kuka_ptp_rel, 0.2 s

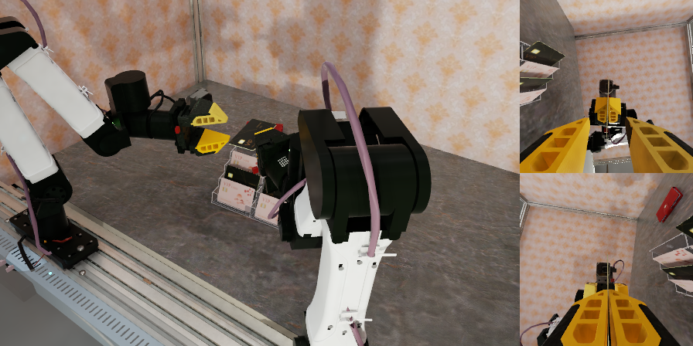R joints 40 87 22 68 -18 82, 269 -8 208, 53 85 6, 16 -3 -99, 0. L joints -18 77 16 65 44 -86, 259 76 206, 41 -91 4, -11 -1 99, 39. Camera -310 -408 617, 68 47 -57, 58 -82 0

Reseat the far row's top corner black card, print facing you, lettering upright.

R: GRIP(0.0)
L: PTP_REL {A1 -0.79, A2 3.82, A3 0.46, A4 3.18, A5 -0.86, A6 0.01}
L: GRIP(39.6)
